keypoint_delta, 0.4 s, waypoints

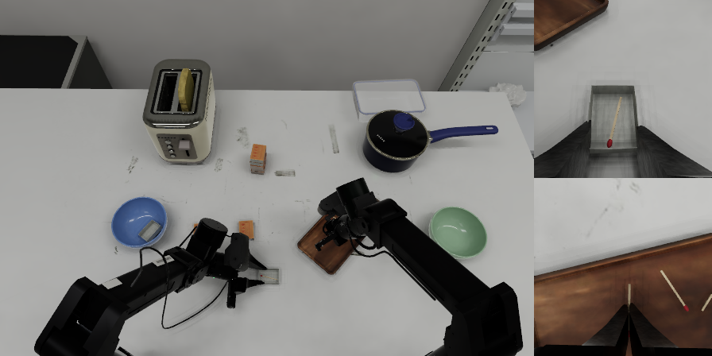R 174 871 353, -19 93 31, 84 -1 54, 0. L -11 888 244, 81 59 -3, -3 -1 -100, 33. Camera 902, 0 87 50, 100 -1 0

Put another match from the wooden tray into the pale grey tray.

R426491448465492476447493481 L500500499500500504500501495
